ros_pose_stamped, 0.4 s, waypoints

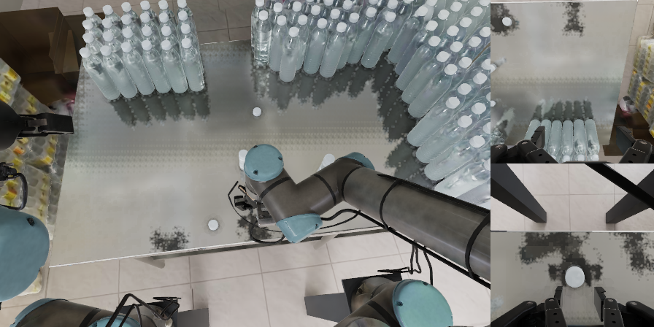R 293 -25 42, 0 0 -100, 0 100 0, 42. L 373 363 413, 47 0 -88, 1 100 0, 87. Camera 55 27 866, 42 -3 -91, -11 -99 -2
right_pose: {position: {x: 0.2928, y: -0.0250, z: 0.0425}, orientation: {x: 0.001, y: -1.000, z: -0.002, w: 0.001}}
right_gripper: {position: 0.0421}
left_pose: {position: {x: 0.3733, y: 0.3629, z: 0.4134}, orientation: {x: 0.005, y: 0.971, z: 0.000, w: 0.240}}
left_gripper: {position: 0.0871}

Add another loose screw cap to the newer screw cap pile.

right_pose: {position: {x: 0.2740, y: -0.0298, z: 0.0329}, orientation: {x: 0.001, y: -1.000, z: -0.001, w: 0.002}}
right_gripper: {position: 0.0418}
